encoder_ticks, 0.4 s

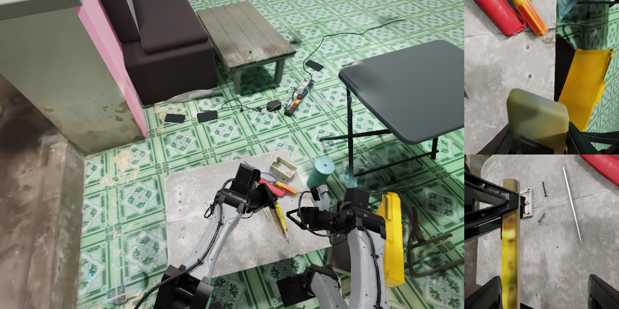R joints -36 61 48 -70 -49 -20, 209 -202 168, 52 55 -65, -1 -76 -65, 61. L joints -39 102 79 -35 34 -49, 282 -143 152, 0 -71 -70, 0 -70 71, 35. Camera 77 51 893, 49 -13 -86, -26 -96 0
1636,2737,2598,1251,1493,1819,61,1604,3205,2947,1653,2432,1491,35

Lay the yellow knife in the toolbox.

1651,2757,2587,1253,1404,1819,60,1604,3205,2947,1653,2432,1491,0
